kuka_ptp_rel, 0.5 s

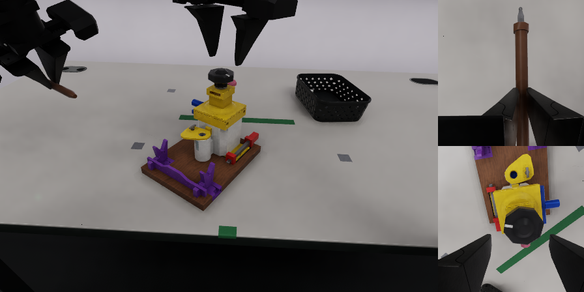R joints 48 127 120 -84 -1 -89, 278 -1 196, 1 2 -100, 67 74 2, 56. L joints -24 66 42 -43 -19 -79, 248 281 152, 40 19 -90, 81 -54 25, 11. Camera -110 -2 301, 80 2 -60, 4 -100 2

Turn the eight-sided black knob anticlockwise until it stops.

R: PTP_REL {A1 0.97, A2 2.30, A3 3.63, A4 -2.28, A5 0.78, A6 -14.14}
R: GRIP(56.2)
L: GRIP(0.0)
